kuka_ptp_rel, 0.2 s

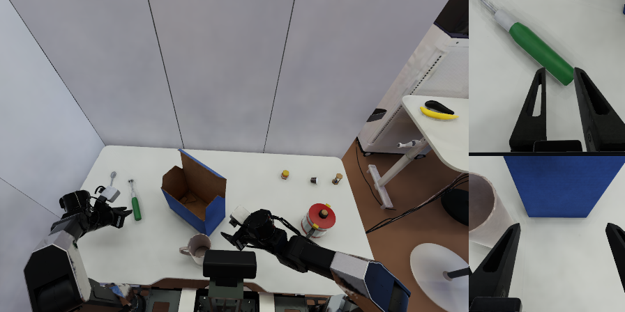R joints 57 92 -55 -3 -1 0, 225 0 146, 47 67 -57, 82 -57 0, 76. L joints 31 86 -47 21 -35 41, 281 391 80, 61 -28 -74, -36 -93 6, 27. Camera -45 -3 853, 62 1 -78, 5 -100 3

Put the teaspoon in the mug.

R: GRIP(75.8)
L: PTP_REL {A1 1.59, A2 2.94, A3 -2.09, A4 -2.17, A5 2.67, A6 -3.80}
L: GRIP(26.0)
